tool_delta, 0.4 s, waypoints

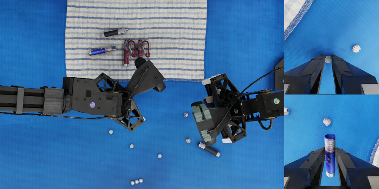R 161 798 -41, -40 91 -9, -34 -5 94, 12. L -52 848 -21, 0 100 0, 65 0 -76, 7. Camera 860, 1 100 0, 100 -1 0

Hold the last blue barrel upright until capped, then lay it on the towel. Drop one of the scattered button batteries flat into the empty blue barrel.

R531520510488555509488 L512508449501499515497
